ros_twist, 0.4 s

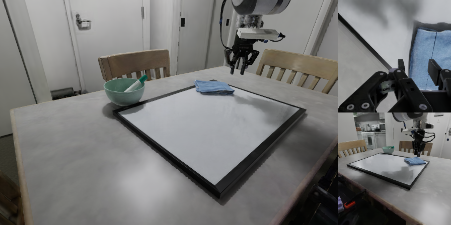R 617 -211 107, -1 -1 -100, 62 79 -1, 40. Camera 199 519 319, 67 -57 -48, -63 -78 5

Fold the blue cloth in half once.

twist: {linear: {x: 0.002, y: 0.000, z: -0.006}, angular: {x: 0.01, y: -0.01, z: 0.00}}
gripper: {position: 0.041}
